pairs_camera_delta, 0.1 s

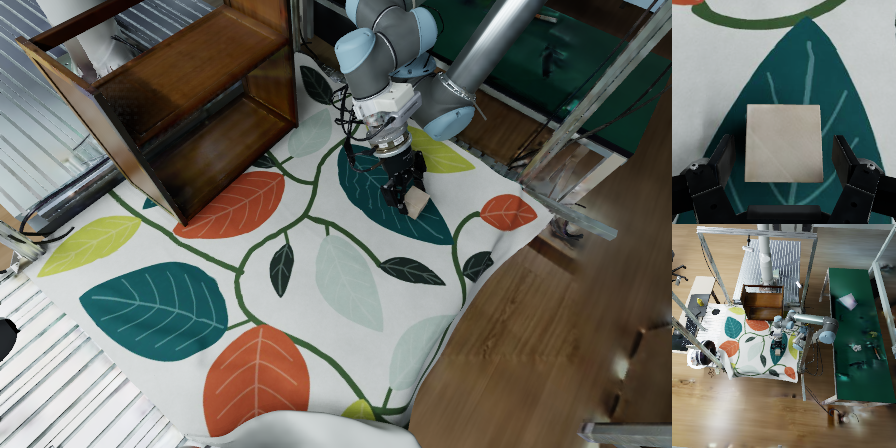R 186 -55 869, 40 70 59, -59 69 -42, 77. Camera 756, 5 -48 -87

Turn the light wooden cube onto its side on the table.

position x=+2 y=+3 z=+3 grip=-40
